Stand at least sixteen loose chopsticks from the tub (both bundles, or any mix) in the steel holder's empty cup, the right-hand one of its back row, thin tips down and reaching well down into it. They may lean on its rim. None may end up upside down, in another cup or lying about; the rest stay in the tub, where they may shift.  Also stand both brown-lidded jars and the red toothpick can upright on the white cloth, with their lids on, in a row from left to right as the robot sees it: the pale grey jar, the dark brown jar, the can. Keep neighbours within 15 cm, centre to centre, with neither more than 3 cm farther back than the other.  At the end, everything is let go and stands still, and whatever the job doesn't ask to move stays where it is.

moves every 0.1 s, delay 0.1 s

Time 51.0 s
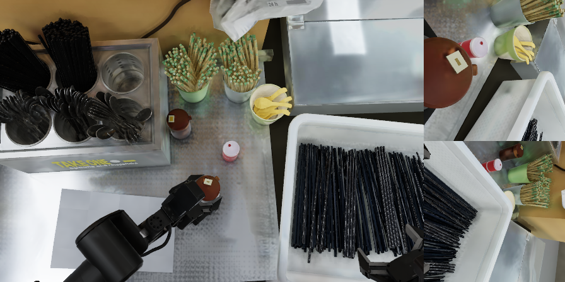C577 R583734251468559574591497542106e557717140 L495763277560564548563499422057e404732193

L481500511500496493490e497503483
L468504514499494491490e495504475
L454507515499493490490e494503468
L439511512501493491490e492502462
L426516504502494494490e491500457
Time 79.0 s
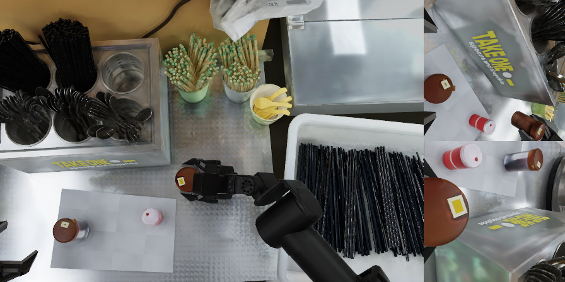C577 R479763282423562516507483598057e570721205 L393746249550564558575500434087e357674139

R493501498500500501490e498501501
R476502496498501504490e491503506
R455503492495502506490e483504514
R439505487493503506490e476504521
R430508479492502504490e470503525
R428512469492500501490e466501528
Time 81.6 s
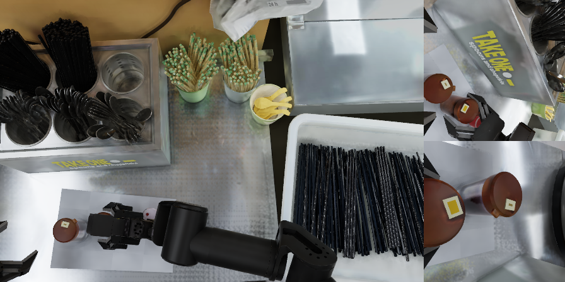C577 R426782255430571508511500599074e543719227 L393746249550564558575500434087e357674139

R501502499
R501502499
hold
R504496499
R506490499
R507487500
R507486501
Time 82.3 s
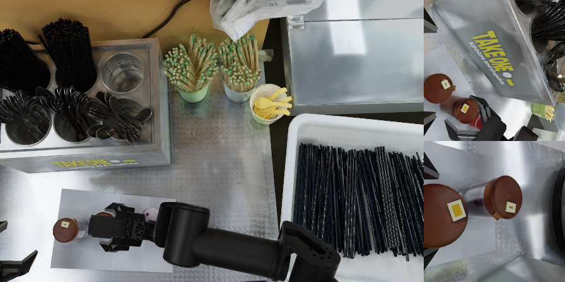C577 R428779254430571507511500599075e544719227 L393746249550564558575500434087e357674139

R507486502
R507485501
R505490501
R504491502
R506489501
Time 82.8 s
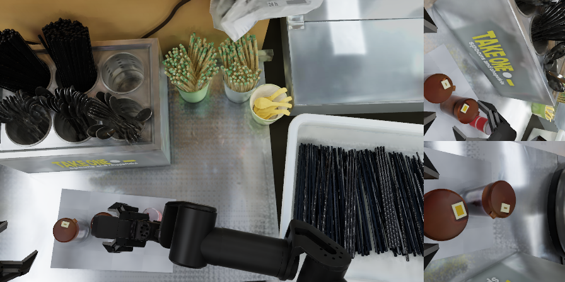C577 R431774254430571507511500599075e548718227 L393746249550564558575500434087e357674139

R507486501
R507485501
R507485501
R507486502
R505491501
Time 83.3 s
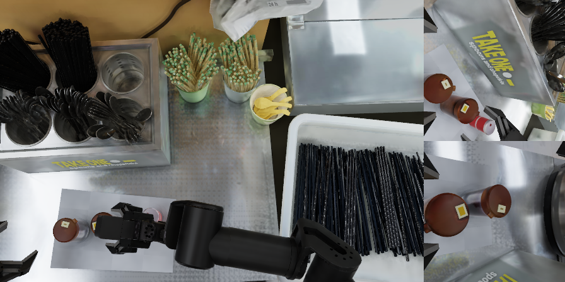C577 R435768254430571507511500599075e552717228 L393746249550564558575500434087e357674139

R505491501501500501531
R506488500500500501531
R507487501500500500522
R507486501501500500506
R508485501
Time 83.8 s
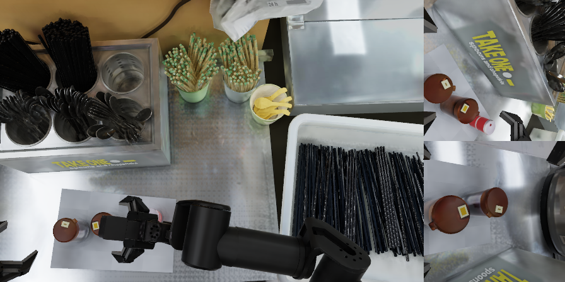C577 R438762253430571508511500599106e555715228 L393746249550564558575500434087e357674139

R508486501
R504491502
R501496501
hold
hold
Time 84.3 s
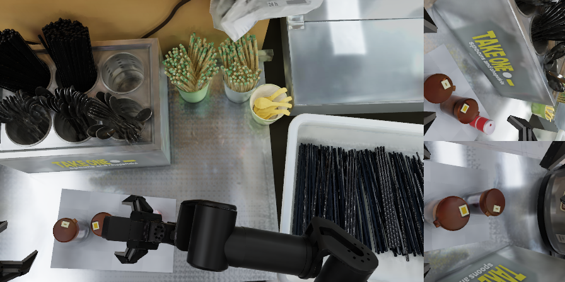C577 R440759253430571508511500599106e558714227 L393746249550564558575500434087e357674139

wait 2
R502498505e502499500
R507495514500502503500e509500495
R516492528502504507500e520501488
R529490538504506508500e530500481
R543488544506505508500e536498476
R557486547509503507500e541494471
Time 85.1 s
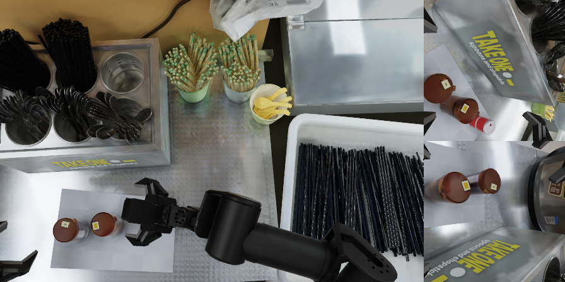C577 R451753268422561516516495599106e569713221 L393746249550564558575500434087e357674139

R572488544513501502500e545489467
R583489534516497497500e546483465
R589489520518491491500e546475465
R594494508518486483500e544468467
R595497496516482475500e540462470
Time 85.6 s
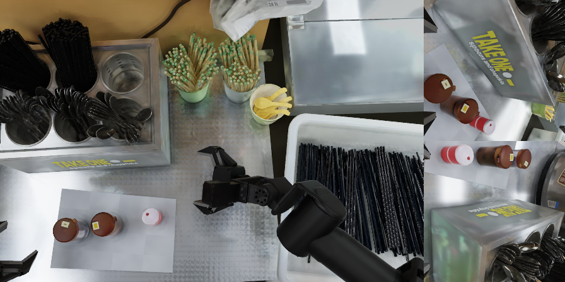C577 R489746282425561524504467594106e588704206 L393746249550564558575500434087e357674139

R594500486513480469500e535458474
R592501481511478466500e529455479
R589500480507477464500e523455485
R584497481504478463500e517457491
R575493486503481465500e512461496
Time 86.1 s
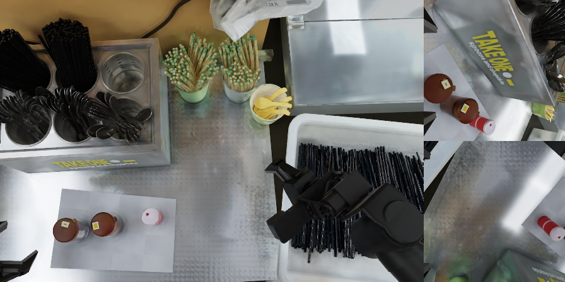C577 R541745272470594514440470574106e604682195 L393746249550564558575500434087e357674139

R561491490501484470500e508468499
R544491493500488478500e505477500
R526494497500494487500e502486500
R511498498500498495500e501494500
R503501499
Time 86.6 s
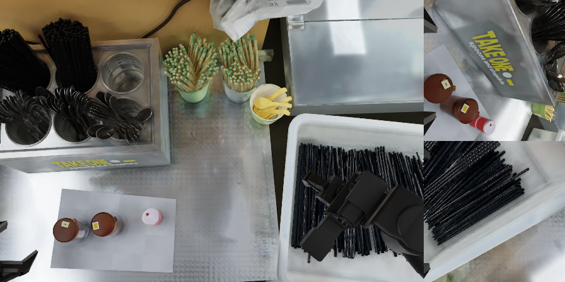C577 R561741269501599512422493562106e607670194 L393746249550564558575500434087e357674139

R501501499
hold
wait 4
R502504501501498499500e500502500
R507515505503494499500e500503500
R513529507505488499500e499504500
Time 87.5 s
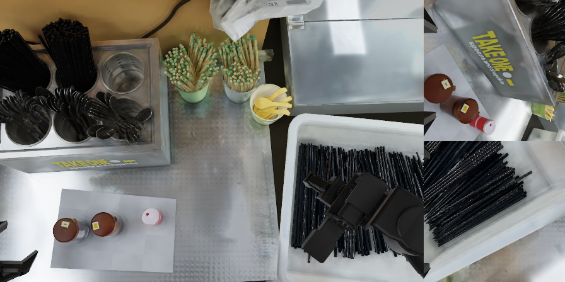C577 R562744270501599515418492557106e607671194 L393746249550564558575500434087e357674139

R521541502504483497500e499504500
R527550490501480497500e499505500
R532555474495479498500e499505499
R536556458489480497500e499505500
R536548452487483498500e499504500
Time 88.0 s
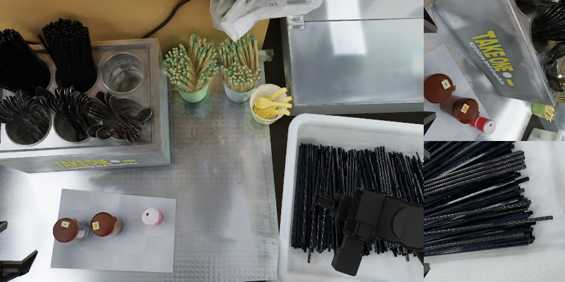C577 R574767263500599514404496527106e607672194 L393746249550564558575500434087e357674139

R531534456488487499500e500503499
R521519471492493499500e500502499
R508508488496498499500e500501500
R501502497
hold
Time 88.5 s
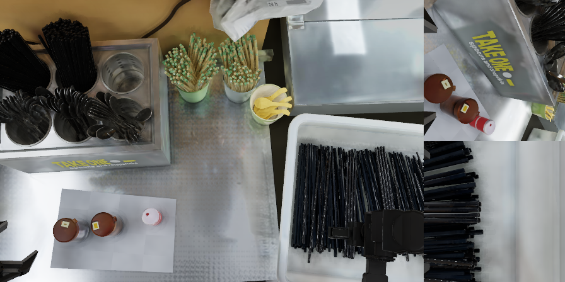C577 R585779248500600500401500511106e607674194 L393746249550564558575500434087e357674139

hold
hold
R500503501501500501481
R500507501500500501481
R501506499499500500486
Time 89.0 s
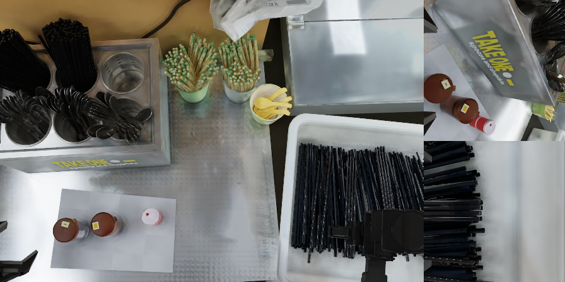C577 R584780248500600500401500511096e607674194 L393746249550564558575500434087e357674139

R500505500500500500478
R501506501501500499481
R499506500500500500486
R499506499500500500477
R501506501500500500480
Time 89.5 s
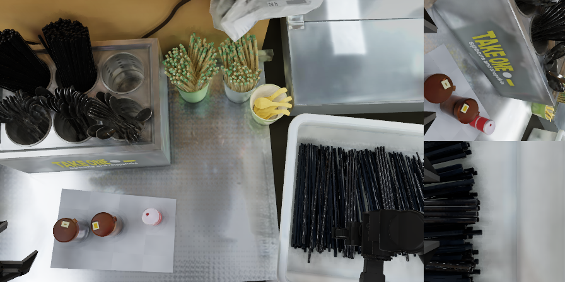C577 R585783248500600500401500511063e606677194 L393746249550564558575500434087e357674139

R500506500500500500487
R499504500
R499502500500500500460
R500501500500500500460
R500501500500500500472
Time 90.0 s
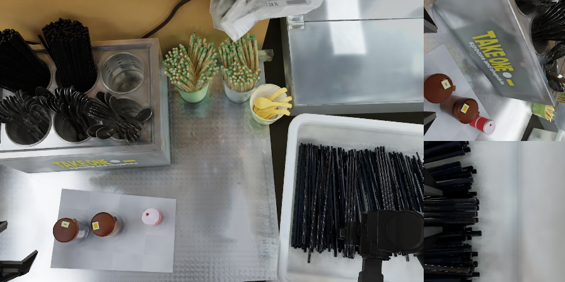C577 R584785248500600500401500511023e606678194 L393746249550564558575500434087e357674139

R501501500500500500487
R501501500500500500487
R501500500500500500487
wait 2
R500495500
R500488500
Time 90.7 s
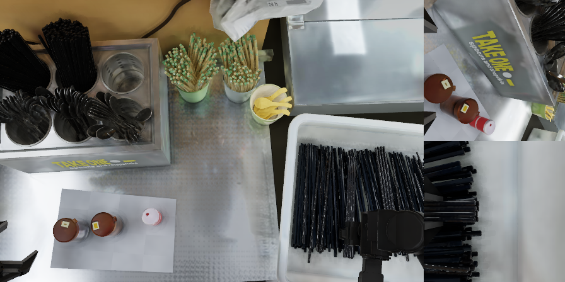C577 R585784248500600500401500511023e606678194 L393746249550564558575500434087e357674139

R499487500
R500493501
R499498500
R498499500
hold
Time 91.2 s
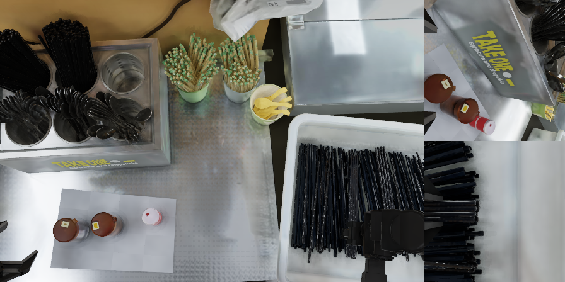C577 R585781248500600500401500511023e606675194 L393746249550564558575500434087e357674139

R498499500
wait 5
R497496501e500500500
R487486503499500501490e500499502
R475473507498498502490e500499504
R467459511499496502490e499498506
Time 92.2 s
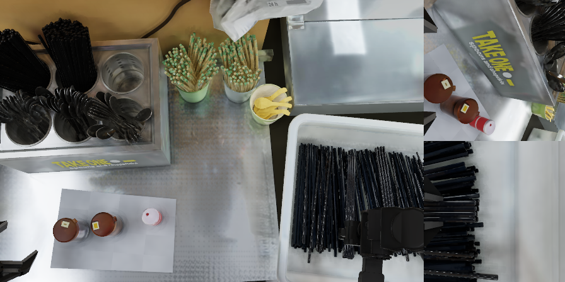C577 R581777248499600498401500511023e606675194 L393746249550564558575500434087e357674139

R463450511500494503490e499498506
R464445508500491503490e499497506
R469445507501490502490e499497507
R475449506502490502490e499498506
R482460504502491501490e499498504
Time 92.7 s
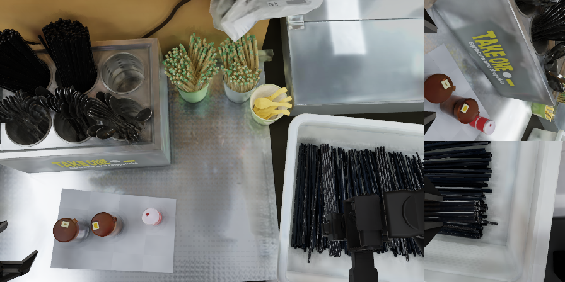C577 R563749251496600495400496495023e606674197 L393746249550564558575500434087e357674139

R490475503502494500490e500499503
R495490502502497500490e500499501
R498498501
hold
hold
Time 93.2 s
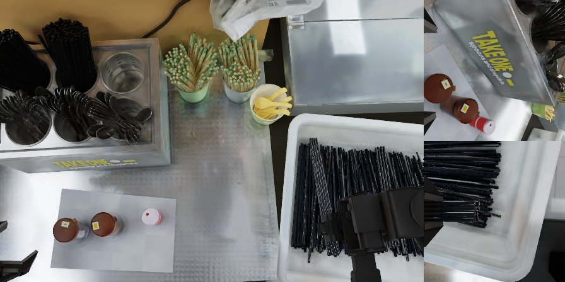C577 R560742251496600497401496490023e606674198 L393746249550564558575500434087e357674139

hold
R495500501499501503490e500501501
R482499503498504509490e498505502
R463495506497508516490e497511504
R444489511496511524490e494517507
R430480517494513532490e492521511
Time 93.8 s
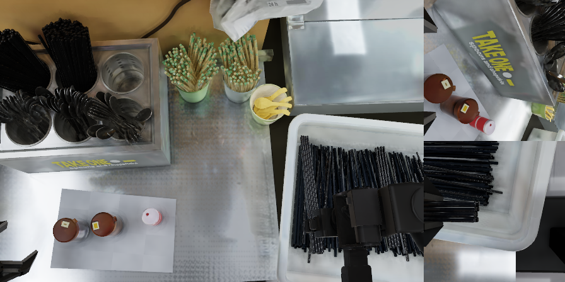C577 R545740254473596494404473501023e604678200 L393746249550564558575500434087e357674139

R420468525492516537490e488524515
R416453535490518541490e485525519
R416438543489518545490e481526523
R423426553487519546490e477525527
R432419562484520546490e473523531
